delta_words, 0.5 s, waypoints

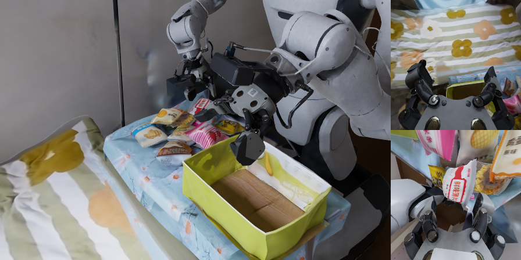R 26 578 1027, 27 92 -29, -84 37 39, 89. L 30 335 448, -72 58 -39, -48 -1 88, 121. Camera 711, 0 57 82, 100 0 0

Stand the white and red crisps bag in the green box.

R right 10 down 34 near 14 tipaway 0 close 1
